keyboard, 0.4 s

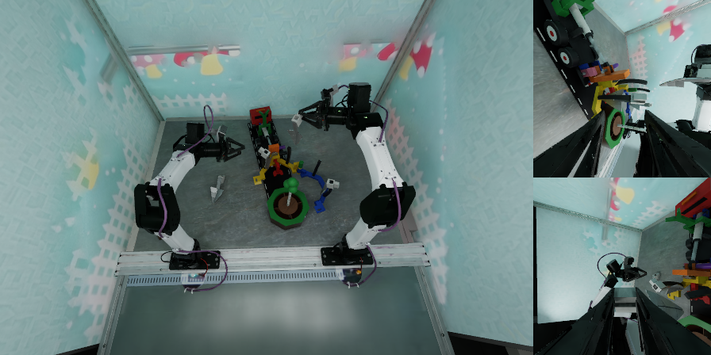R 117 580 564, -93 24 30, 29 95 15, 26. L -117 743 533, 90 36 25, 40 -91 -13, 50. Camera 953, -1 88 48, 100 1 0

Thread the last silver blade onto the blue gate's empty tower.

R> a18 f42 s18 i5 q2 j2 x26 L> a17 f18 s8 i4 q3 j10
